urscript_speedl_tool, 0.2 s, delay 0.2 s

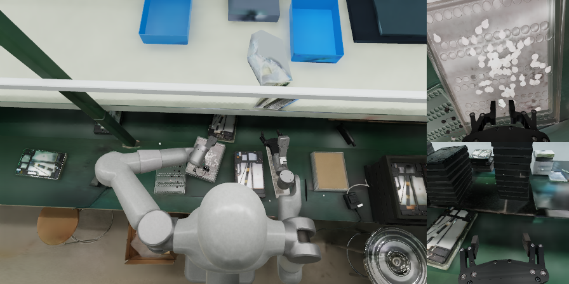R 277 1084 388, -11 29 95, 99 -1 12, 71. L -72 1225 246, 0 100 -1, 89 0 -45, 21. Camera 1282, -1 95 30, 100 1 0

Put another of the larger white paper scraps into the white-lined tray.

speedl(in_tool([0.000, 0.000, 0.000, 0.00, 0.00, 0.00]), a=5) # right
rq_move(0) # right
speedl(in_tool([0.010, -0.102, -0.037, 0.01, 0.00, -0.08]), a=5) # left
rq_move(179) # left
